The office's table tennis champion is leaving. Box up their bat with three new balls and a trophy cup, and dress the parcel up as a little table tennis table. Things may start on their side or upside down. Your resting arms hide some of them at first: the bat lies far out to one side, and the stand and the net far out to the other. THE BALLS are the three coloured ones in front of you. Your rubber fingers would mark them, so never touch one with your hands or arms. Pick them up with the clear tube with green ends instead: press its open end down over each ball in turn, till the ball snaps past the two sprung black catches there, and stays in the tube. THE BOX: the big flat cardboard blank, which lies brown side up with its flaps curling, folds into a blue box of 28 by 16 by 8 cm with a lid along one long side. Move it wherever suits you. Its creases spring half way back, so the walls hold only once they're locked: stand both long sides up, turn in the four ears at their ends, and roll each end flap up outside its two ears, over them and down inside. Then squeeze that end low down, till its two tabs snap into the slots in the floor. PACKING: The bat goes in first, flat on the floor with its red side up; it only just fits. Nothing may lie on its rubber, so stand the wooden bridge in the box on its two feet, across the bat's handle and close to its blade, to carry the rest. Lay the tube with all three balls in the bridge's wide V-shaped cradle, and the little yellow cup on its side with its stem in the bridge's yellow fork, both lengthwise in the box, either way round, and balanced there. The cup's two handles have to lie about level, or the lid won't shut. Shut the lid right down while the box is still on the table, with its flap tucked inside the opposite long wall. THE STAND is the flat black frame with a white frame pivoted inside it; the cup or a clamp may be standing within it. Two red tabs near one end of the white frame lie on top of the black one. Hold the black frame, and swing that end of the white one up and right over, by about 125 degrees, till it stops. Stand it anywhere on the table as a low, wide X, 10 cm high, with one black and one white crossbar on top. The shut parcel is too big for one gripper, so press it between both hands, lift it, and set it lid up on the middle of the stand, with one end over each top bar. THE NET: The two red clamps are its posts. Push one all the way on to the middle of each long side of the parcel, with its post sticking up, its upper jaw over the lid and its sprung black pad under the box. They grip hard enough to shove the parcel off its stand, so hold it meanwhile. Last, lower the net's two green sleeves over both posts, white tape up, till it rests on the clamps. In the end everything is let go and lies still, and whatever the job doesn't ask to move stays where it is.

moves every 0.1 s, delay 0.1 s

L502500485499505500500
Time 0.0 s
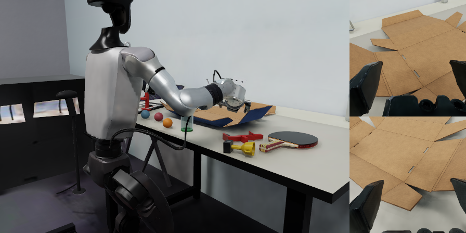C513 R555562523514544589595518476080e510541461 L496553595595526520519508402081e420552556

L504500469499509500500
L505500461498512500500
L505500459498513500500
L505500458498513500500
L505500459498512500500
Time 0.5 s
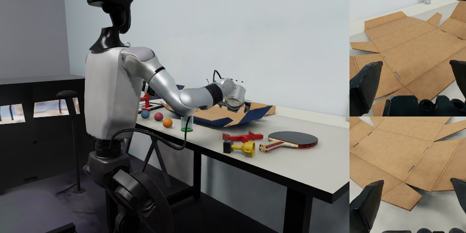C513 R555562523514544589595518476080e510541461 L498553579597526504502506400081e418553554

L505500458498513500494
L505501457498513501494
L504502459498513501500
L504502458498513501500
L504502456497513501500
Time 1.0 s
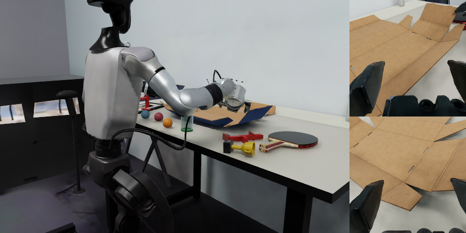C513 R555562523514544589595518476080e510541461 L500553562595526486484504401075e417554552

L504501458497513501500
L504502458497513501500
L503502458498513501500
L504501460498512500500
L502501473499508500500
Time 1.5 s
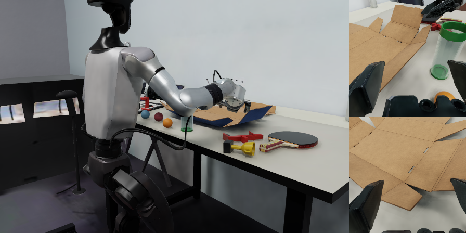C513 R555562523514544589595518476080e510541461 L501553546591526468467501406075e418555551

L502501478499506500500
L502500480500506500500
L503500480499506501500
L502500483500505501500
L501501486499504501500
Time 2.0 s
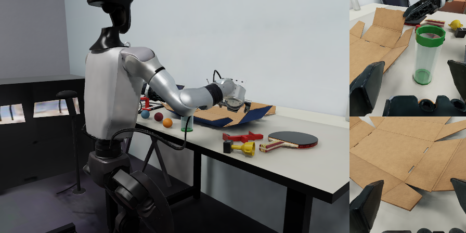C513 R555562523514544589595518476080e510541461 L502553539588526461459500409075e420555551

L501501488500504500500
L501500489499503500500
L501500489500503500500
L501500489500503500500
L501500491
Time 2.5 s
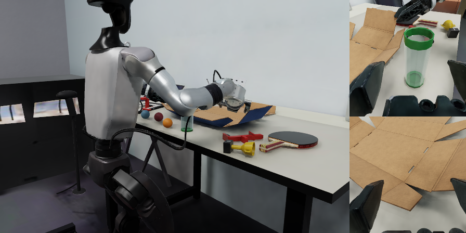C513 R555562523514544589595518476080e510541461 L502553534586526456455499411075e421556551

L501500494
L501500497
L501500498
hold
hold
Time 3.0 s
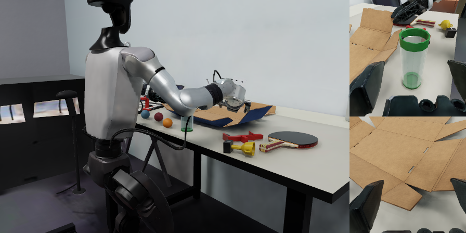C513 R555562523514544589595518476080e510541461 L502553533586526456454499411075e422556551

hold
hold
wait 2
L508502496
L516505492
L514506493
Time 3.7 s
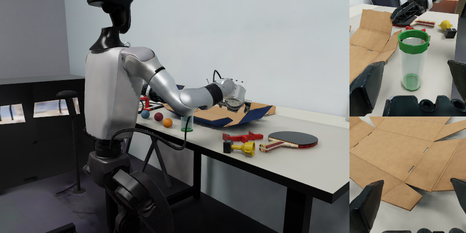C513 R555562523514544589595518476080e510541461 L506553531586525455454500411075e425556550

L513509494499500501493
L513507494499500501493
L514505493500501500495
L509504495
L507504496500500500490
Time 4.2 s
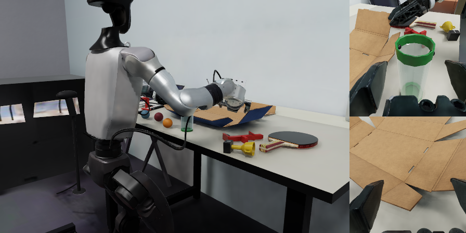C513 R555562523514544589595518476080e510541461 L510555529585526455453499412068e430557549

L507503497499500500490
L508502496500500500494
L508503497
L508502496
L507503497
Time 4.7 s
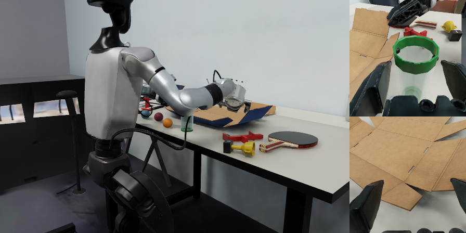C513 R555562523514544588595518476080e510541461 L513557527585526455453499411059e432558549

L504501498499500499460
L502501499499500499460
L501499499500500499460
L500500499500500500460
L500500499500500500460
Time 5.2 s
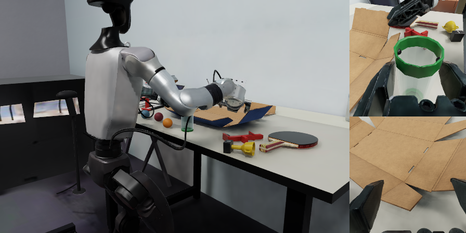C513 R555562523514544588595518476080e510541461 L514557527586526455454499411047e435558549

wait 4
L500485500
L500470500
L500468501
L498473503495499499490
L497479506491497500490
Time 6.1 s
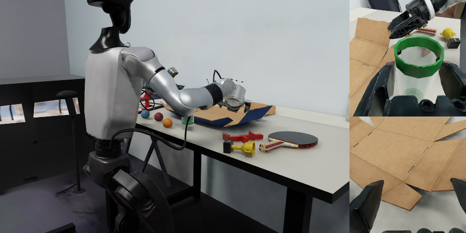C513 R555562523514544588595518476080e510541461 L514548527586525455454497411047e438558548

L497483509485494498490
L496490511482492498490
L495495513480491498490
L495493513480492496490
L495493512480492496490
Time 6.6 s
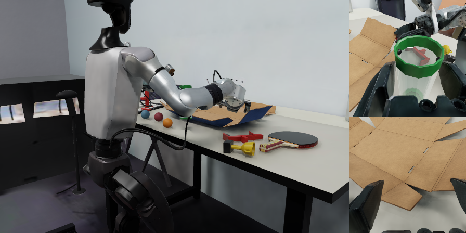C513 R555562523514544588595518476080e510541461 L512545531591512461465473410047e436560541

L495494512480492496490
L496495511479492496490
L495496512479492496490
L495496511479492496490
L495495510479492497490
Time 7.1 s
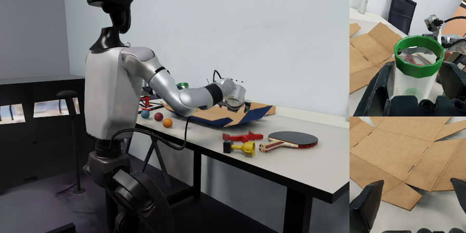C513 R555562523514544588595518476080e509541460 L510544536596499471475449418047e432562533

Re500500500 L497495506486496497490e496500491
R486498496504499503500 L497496505487496497490
R486498496504499503500e491506491 L498497501491499498490e494500498
R489495498504499502500e493504494 L499497499493499498490e495500500
R483492498507499503500 L498497501491498498490
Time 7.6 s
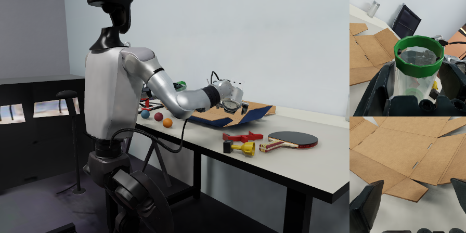C513 R551562522513542590595521477080e507543458 L509544540598494480481436426047e430562528

R483495496506499503500 L498497501491498497490
R488495498505499502500e492504493 L499496498493500497490e497500497
R497494501e499500499 L499497498e495500505
R484495496506499504500 L498497500494499498490
R485495496505499503500e489505492 L499497498494500498490e496500499
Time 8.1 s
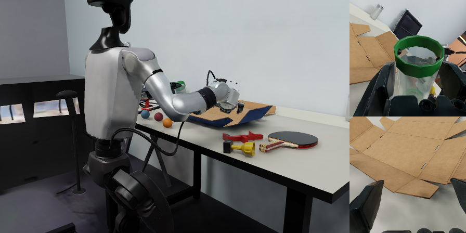C513 R547561521511538592595525479080e504544456 L508544541598491484482431430047e429562528

R475492493509499505500 L498497500490498498490
R484492496506499503500e488504492 L499498500493499498490e496500499
R477491493509499505500 L498497501490499498490
R486492496506499503500e490503494 L499497500493500498490e496500501
R477490492509499505500 L498497500490498498490
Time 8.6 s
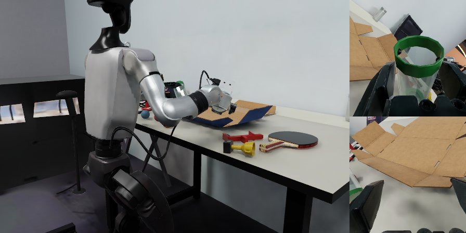C513 R537558518508528596593533482080e496547451 L508543542599488489484424438047e427562527

R484491495506499504500e488503493 L498498500493498498490e495499498
R475489492509498506500 L497497501489498498490
R483491495507498504500e487503494 L498496499493500498490e496500499
R478491493508498505500 L498497500490499497490
R486493496506498503500e489502496 L499498500494499498490e495499499
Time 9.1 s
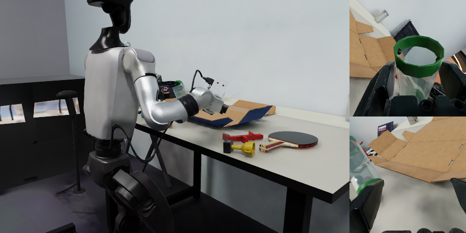C513 R531555516506520598591539486080e490549448 L507543543599486494485418444047e426562525

R477490492509498506500 L498498502490497498490
R483492494507499505500e485502495 L499498500493499498490e495499499
R488494496505499503500e490501496 L499497498494500498490e495499501
R483490494507499504500 L498498499492499498490
R477490491509499507500 L498497500489498497490
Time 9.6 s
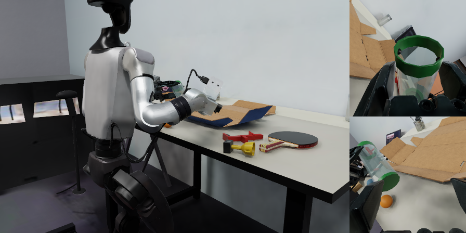C513 R523552513505510599588546491080e484550447 L506543546599485501488413453047e424562525

R482490493508499505500e483501495 L499497500491499497490e497499496
R491493498504498502500e494500498 L500497498496500498490e495500504
R484490495508499505500 L498498500491499498490
R484492495507499505500e484500497 L498497499492499498490e496499499
R475487491511499508500 L497497502487497497490
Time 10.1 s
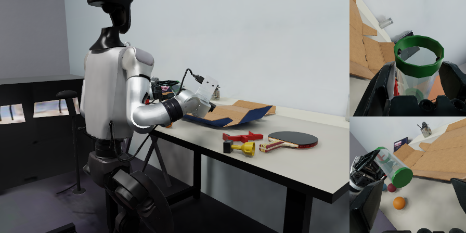C513 R517548511504501600586551496080e478550445 L505543547599484506488408462047e423561524

R480488493509498506500 L498497501490498498490
R486491495507499504494e486499498 L499497500492499498490e498499497
R494495499503499501494e496499499 L500497497497500498490e495500505
R486492496508500506500 L498497500491498498490
R486493496508499506500e484499500 L498498500491498498490e496499498
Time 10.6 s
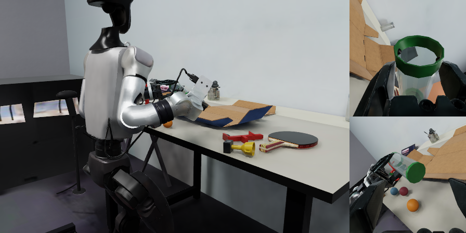C513 R513545509504493600584555501075e472550445 L505543548598484511489406469047e422561523

R479487494513499509500 L497497503486496497490
R485490497509499506500e484499501 L498497501491498497490e498499497
R489493498506499504500e488499501 L499497499494499498490e496499502
R488492501508500506500 L498497500491499498490
R489494501508500506500e486500504 L498497500491499498490e497499499
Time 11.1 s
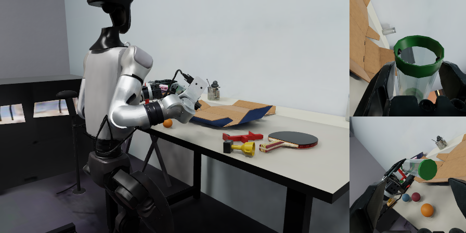C513 R508541508505482598580560507075e465550446 L504543550597486519489403480047e421561522

R491496501506499505500e490500502 L499496499493499497490e497499501
R488494502508499506500 L498498501491498498490
R489495501508499507500e487500505 L498498500492498498490e497499498
R488494509512500510500 L497498503486496497490
R492497509509499507500e490503510 L498498500490498498490e498499497
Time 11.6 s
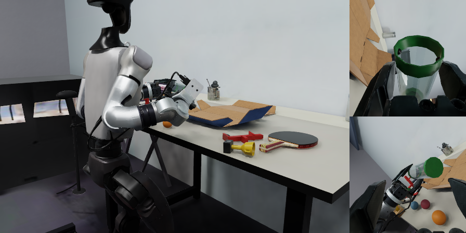C513 R505539509508471595575565513075e461551449 L503542552596486526488401492047e420560522

R493498507506500505500e492501506 L499498499493499498490e497500502
R495500502e497499500 L500498496e494500508
R494500509507501506500 L499498500492498498490
R494500509507500506500e491503511 L499497500492499498490e499500500
R497505520509501508500 L498497501491498497490
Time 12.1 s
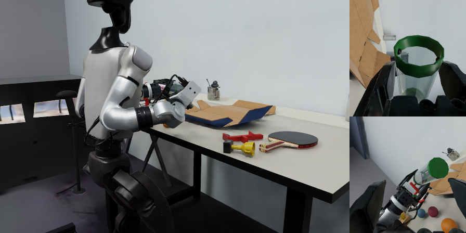C513 R504538513512461591572567519075e458552453 L502542554594488532487401503047e419560523

R498506516505500506500e497505514 L499499499495500499490e497500502
R498505511503500505500e497503509 L500498498496500498490e497500504
R496503503 L500498496
R497502502 L500498496
R496501501 L500497496
